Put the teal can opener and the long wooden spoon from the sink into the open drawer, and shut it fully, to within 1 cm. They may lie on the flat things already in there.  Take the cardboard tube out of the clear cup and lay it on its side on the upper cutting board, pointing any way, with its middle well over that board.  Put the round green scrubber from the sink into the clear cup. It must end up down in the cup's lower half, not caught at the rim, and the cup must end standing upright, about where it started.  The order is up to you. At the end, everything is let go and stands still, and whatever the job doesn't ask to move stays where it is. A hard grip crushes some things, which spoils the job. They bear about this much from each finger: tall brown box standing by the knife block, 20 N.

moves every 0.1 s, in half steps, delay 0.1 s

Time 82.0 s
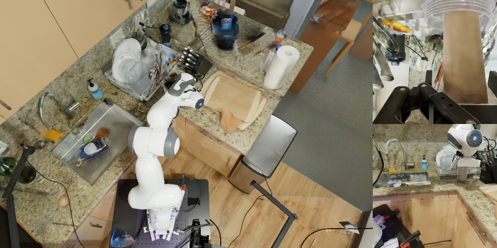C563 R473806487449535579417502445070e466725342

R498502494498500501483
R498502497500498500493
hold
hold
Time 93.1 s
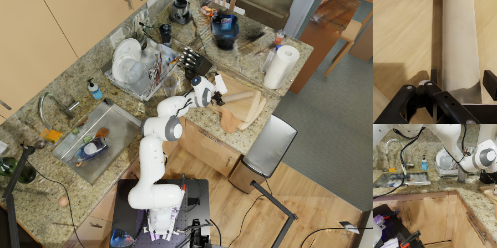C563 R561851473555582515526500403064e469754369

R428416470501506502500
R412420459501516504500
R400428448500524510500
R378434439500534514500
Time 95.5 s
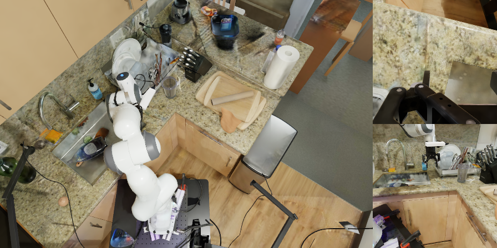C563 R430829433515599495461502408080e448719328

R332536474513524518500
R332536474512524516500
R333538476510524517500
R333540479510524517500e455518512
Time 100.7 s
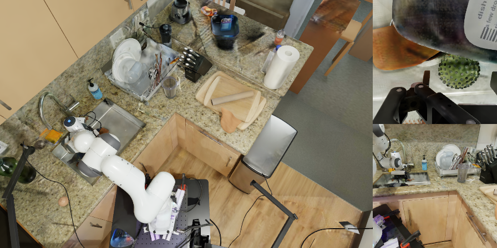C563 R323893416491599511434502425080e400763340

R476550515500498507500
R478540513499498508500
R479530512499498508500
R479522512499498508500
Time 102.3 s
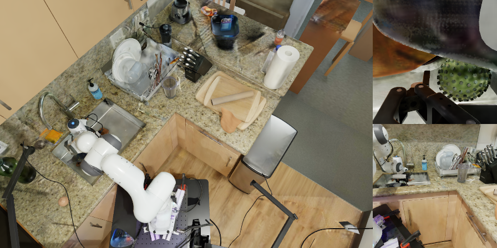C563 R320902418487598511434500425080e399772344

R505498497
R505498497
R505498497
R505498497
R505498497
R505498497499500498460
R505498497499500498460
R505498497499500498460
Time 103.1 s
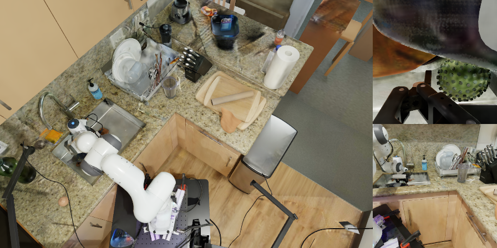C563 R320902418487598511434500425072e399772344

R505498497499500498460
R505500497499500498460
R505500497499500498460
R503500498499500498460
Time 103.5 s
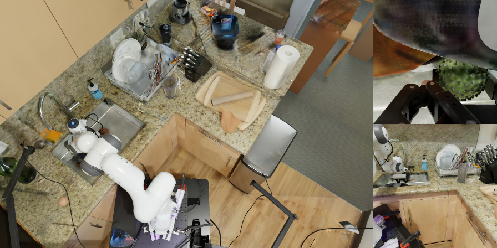C563 R320902418487598511434500425060e399772344

R503500498
R503500498
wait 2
R501488502
R498476504
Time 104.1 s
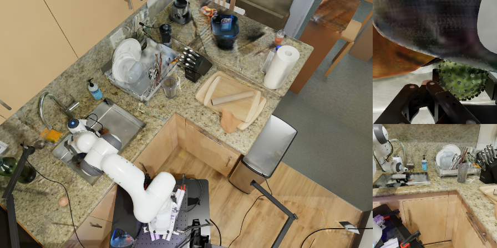C563 R321902417487599511434500425060e399771344

R496462508
R494450509
R496434508
R500422503
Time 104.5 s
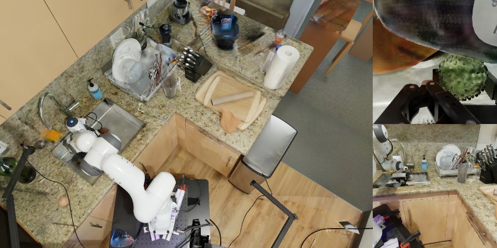C563 R320898418487599510434499425060e399769343

R504404499
R509392496
R517372490
R525356487
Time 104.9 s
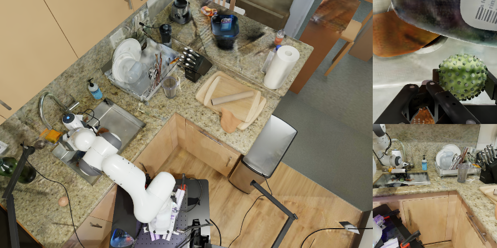C563 R320885418487599510434499425060e402760341

R544342489502502499490
R559334493502504499490
R591348507503512498490
R617366520502518496490
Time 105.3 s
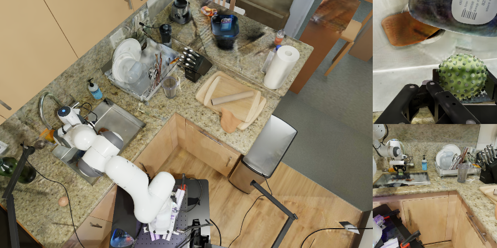C563 R324863417486599509433498426060e409746336

R644396538502526496490
R659420549502532496490
R666436559502536496490
R669442562502536496490
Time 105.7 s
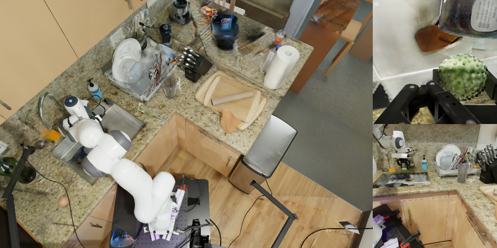C563 R347846423488599510423497436060e421733332

R665442564502538496490
R663438564502538496490
R660436563502538496490
R659436566502538496490
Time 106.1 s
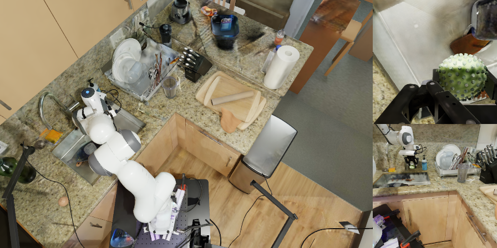C563 R369840431491599510414497449060e430727331

R658436567502538496490
R657436570502538496490
R657436573502538496490
R658434574504538495490
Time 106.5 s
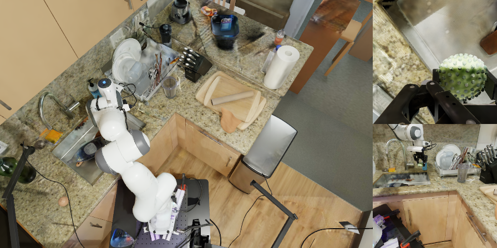C563 R393832440493599510406497466060e438723330

R657434577503538493490
R657432580503538493490
R657432587503538493490e532504529
R658432592503538490490e525510536
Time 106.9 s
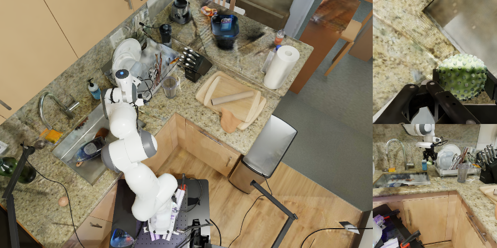C563 R417825448494599509401496483060e445721331

R656436600503536490490
R653440610503534490490
R646452627502530489490
R639464642502526489490
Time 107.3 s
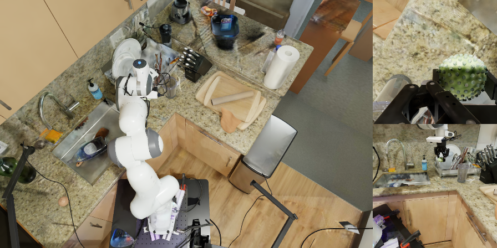C563 R444815458496600509400496502060e450723336

R625480656503520490490
R615494666501514492490
R598506663501508492490
R583512659501504492490
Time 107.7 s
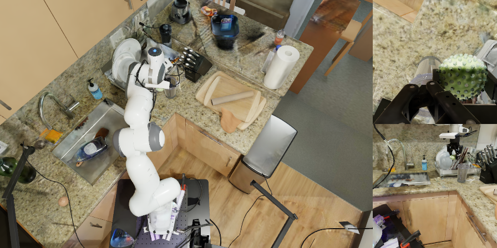C563 R461811472497600509401496511060e451730347

R561532638501500492490
R544548618501498492490
R527564586501498492490
R515570563503498493490
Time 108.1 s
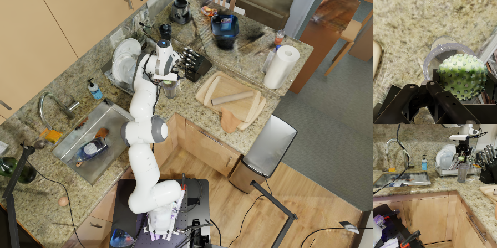C563 R470815486499600508401498513060e453742361

R507560544504498495490
R505546535505500497490
R506530533508500497490
R508524529508500497490
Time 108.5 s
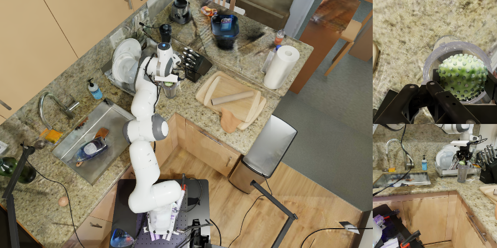C563 R471824488500600506401499512060e453748366

R507518527508500497490
R506514525508500497490
R504510527508500497490
R504508527508500497490
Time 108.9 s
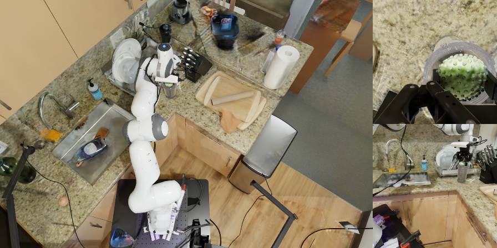C563 R471826489500600506401500512060e453749366

R504508527508500497490
R504508527508500497490
R505508521506500498490
R506508515
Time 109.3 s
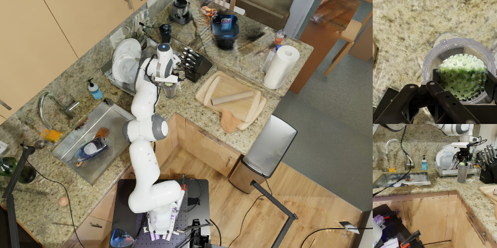C563 R471826490501600509401500512060e453749366

R507504510
R506500505
R504496502
R502496503
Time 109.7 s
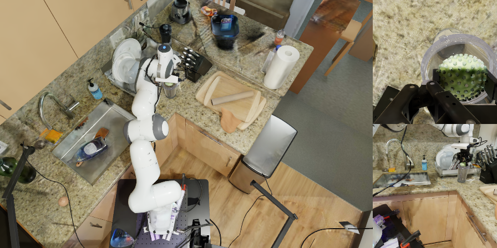C563 R471827492501599510401499512060e453749366

R501496502
hold
hold
hold
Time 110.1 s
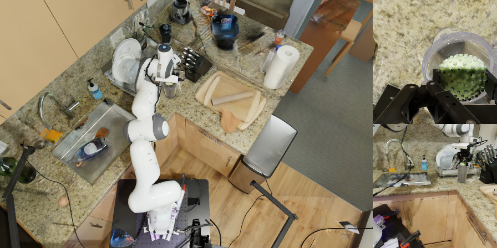C563 R471827492501599510401499512060e453750367

hold
hold
hold
hold
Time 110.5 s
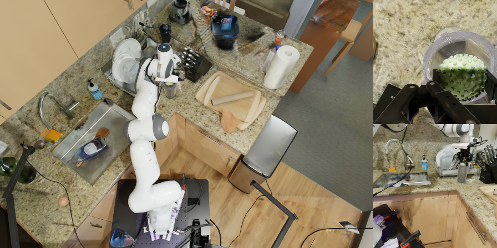C563 R472827492501599511401500512060e453750367

R500500497498502501514
R500500497498502501511
R500500497498502501511
R499500498498500501505
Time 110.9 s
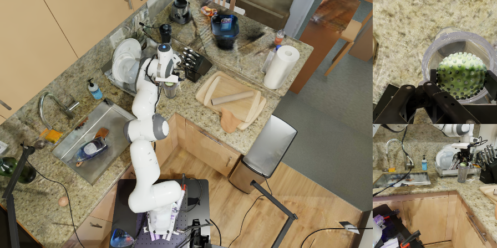C563 R472827492501599510401500512068e453750367

R498506497
R497504500
R497504500
R497504500
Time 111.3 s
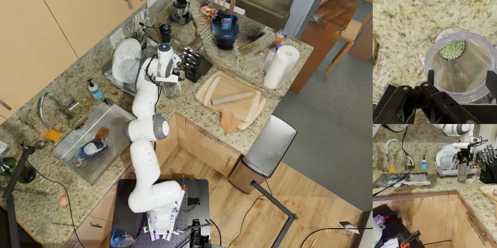C563 R472827492501600510401500512071e454750367

R497504500
R497504500
hold
R497492500
R497478500
R498454497
R500430497
R503408480
R504396460
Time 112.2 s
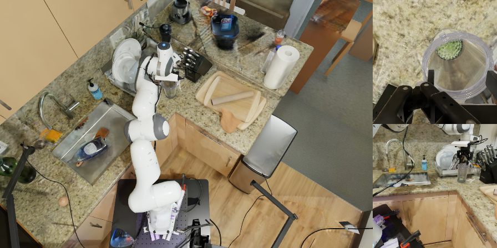C563 R471823492500600509401500511071e454749366

R503402434
R502414413
R498436404
R497454402
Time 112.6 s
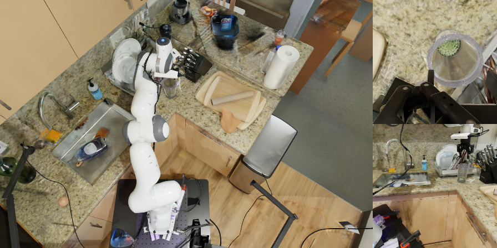C563 R471810486502600509401500511071e454742361

R496470417
R500480434
R502488454
R504492468
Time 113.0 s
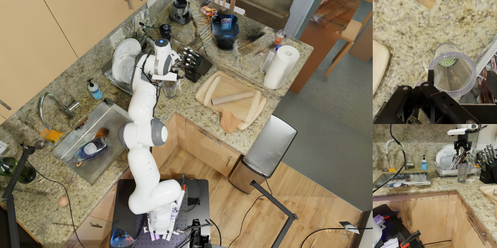C563 R470806478501600507401500511071e453735354

R504492478506502498500
R506492484506502498500
R505490487506502498500
R505490487
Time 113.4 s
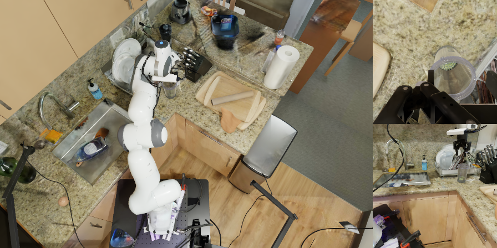C563 R470807477501600508401500511071e453733351

R504492485
R503498483
R504506488
R503508493
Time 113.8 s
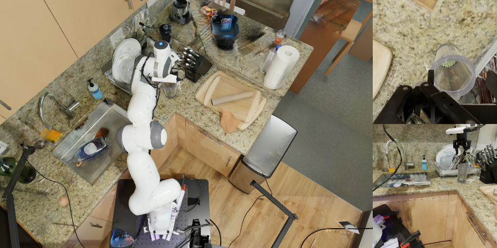C563 R471804475501599510401500512071e453731349

R502508499
R501504504
R499502506
R499498506
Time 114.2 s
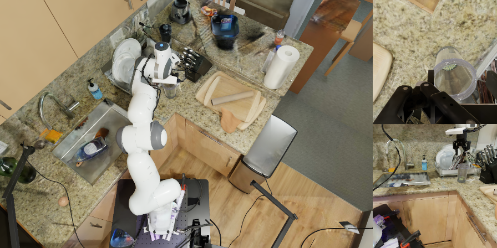C563 R471806474501600510401500512071e453730348

R500498507
R502498506
R502498506
R502498506
R502498506
R502500506
R501502504
R502502503
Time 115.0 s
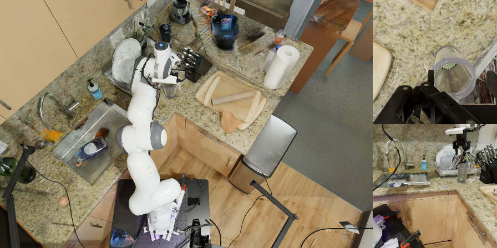C563 R471805474501599510401500512071e453730348

R502504503
hold
hold
hold
